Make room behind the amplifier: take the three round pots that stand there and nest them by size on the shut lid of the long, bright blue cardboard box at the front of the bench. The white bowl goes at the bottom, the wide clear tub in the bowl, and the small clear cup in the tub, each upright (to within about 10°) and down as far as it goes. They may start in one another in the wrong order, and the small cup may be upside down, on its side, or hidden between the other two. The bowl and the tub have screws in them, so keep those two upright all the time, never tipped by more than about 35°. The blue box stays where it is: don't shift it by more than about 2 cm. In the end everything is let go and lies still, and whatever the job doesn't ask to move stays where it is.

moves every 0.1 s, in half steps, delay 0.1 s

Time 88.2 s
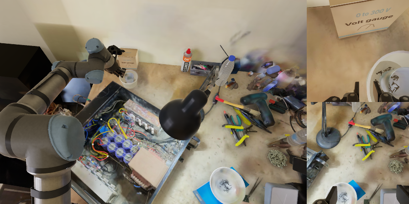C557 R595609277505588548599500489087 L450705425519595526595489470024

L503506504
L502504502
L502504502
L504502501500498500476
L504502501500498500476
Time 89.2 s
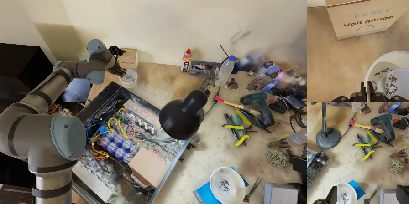C557 R595609277505588548599500489087 L451706425519595526595489470007

L500500498500500500494
L500476498
L497452496
L497404494
L495360497
L493322497
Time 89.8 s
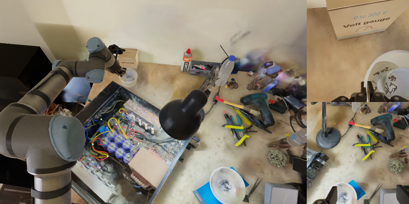C557 R595609277505588548599500489087 L451701425519595526595489470006

L493300497
L495288485
L497282470502496500494
L508306428502492500494
L516330390502486500494
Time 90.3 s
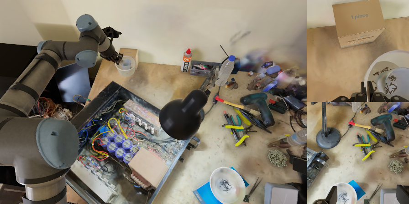C557 R595609277505588548599500489087 L450673423519595526595489471006

L527376349500482500494
L536416319500478500494
L539444303500476500494
L542462292500476500494
L545472287500476500494
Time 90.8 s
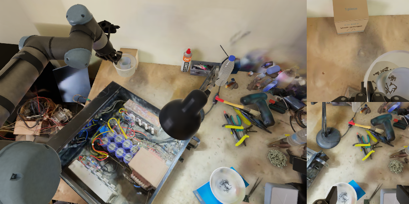C557 R595609277505588548599500489087 L454655401516595528597489480006

L546478285500476500494
L548482285500476500494
L550484284502478500494
L553488286502478500494
L555490286502480500494
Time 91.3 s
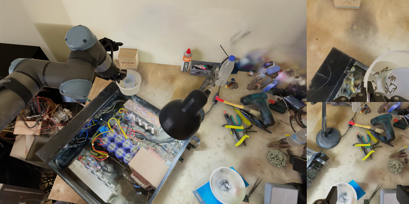C557 R595609277505588548599500489087 L462652369512595530599489492006

L557492287500480500494
L559494287500482500494
L561494289500482500494
L561496289500484500494
L564496290500484500494
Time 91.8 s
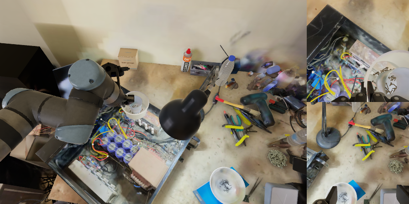C557 R595609277505588548599500489087 L471651337509595531599490502006

L564498290500484500494
L570500291500484500494
L574500295500482500494
L592504304500482500494
L606504311500480500494
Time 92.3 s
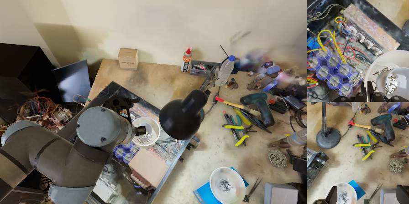C557 R595609277505588548599500489087 L481650306507595531599490511006

L627508330500480500494
L644510344502480500494
L664512366502480500494
L679514386502478500494
L693518408500478500494
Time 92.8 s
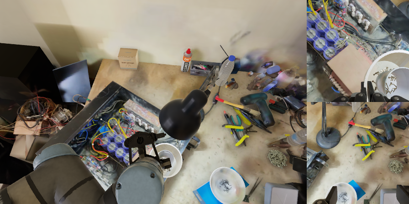C557 R595609277505588548599500489087 L501652281503595532597490521006

L702520423500478500494
L708522436500480500494
L711522442500480500494
L707534450500480500494
L699544456500482500494
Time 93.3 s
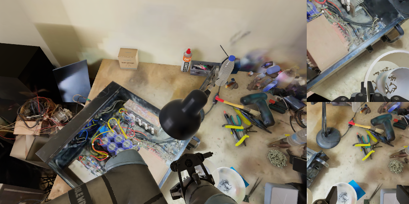C557 R595609277505588548599500489087 L531655270499595532594490531006

L673566466500486500494
L648586477502490500494
L611586485
L584582492
L554558497
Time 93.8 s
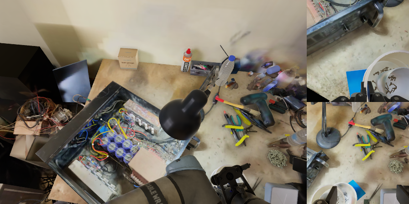C557 R595609277505588548599500489087 L556665265497595532592490538006

L532536499
L518520501
L510508500
L506502501
L504500501
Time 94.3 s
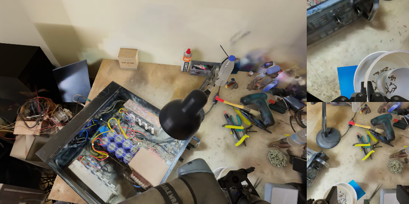C557 R595609277505588548599500489087 L561671264497594533592490538006

hold
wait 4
L500520500
L500540500
L500556500
L498570500
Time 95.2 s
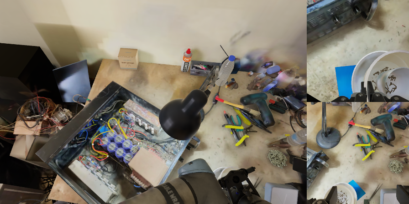C557 R595609277505588548599500489087 L562672265498594533592489538006

L498560500
L496550501
L496534499
L496522499
L496514499
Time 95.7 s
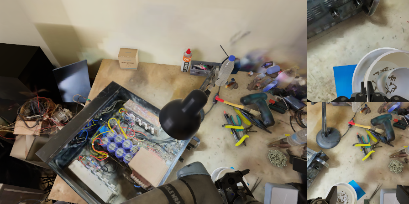C557 R595609277505588548599500489087 L562680265498594533592489538006

L498510500
L498506500
L498504500
hold
hold
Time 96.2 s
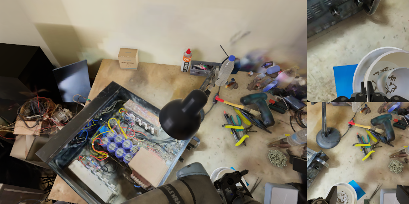C557 R595609277505588548599500489087 L561681265497594533592489538006

hold
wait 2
L500500500498500500514
L500500500498500500513
L500500500500500500513
L502498500500500500513
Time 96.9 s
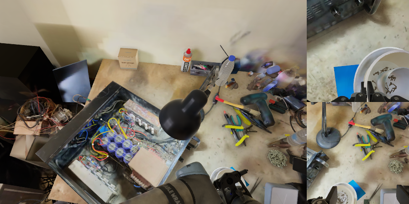C557 R595609277505588548599500489087 L561682265497595532592490538010

L502498500500500500506
hold
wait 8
L501478492
L500458486
L501422484
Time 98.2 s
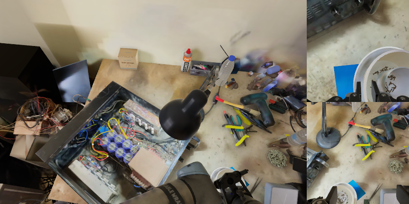C557 R595609277505588548599500489087 L561681264497595532592490538019

L501390484
L502364487
L501348492
L501360496
L500378498
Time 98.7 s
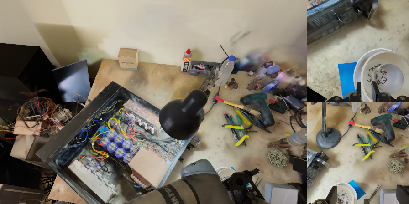C557 R595609277505588548599500489087 L562666262496595532592490538019

L500414498
L498444500
L498468500
L500482500
L500488500
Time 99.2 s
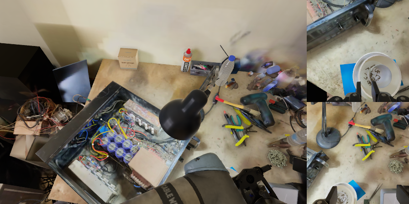C557 R595609277505588548599500489087 L562654262497595532592490538019

L500492500
L500494500
L500496500
hold
hold
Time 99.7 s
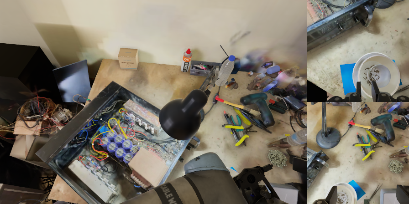C557 R595609277505588548599500489087 L562653262497595532592490538019

hold
hold
hold
hold
hold
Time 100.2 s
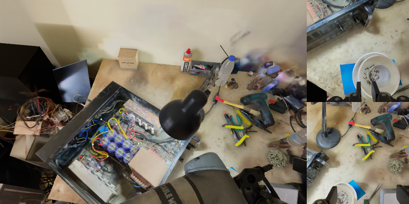C557 R595609277505588548599500489087 L562653262497595532592490538019

hold
hold
hold
hold
hold
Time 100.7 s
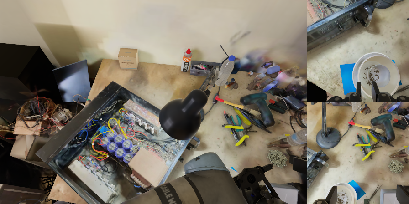C557 R595609277505588548599500489087 L562653262497595532592490538019

hold
hold
hold
hold
hold
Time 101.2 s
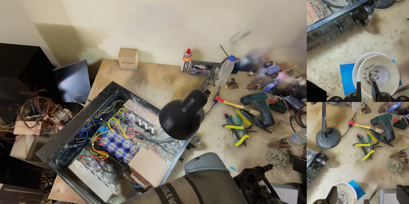C557 R595609277505588548599500489087 L562653262497595532592490538019

done
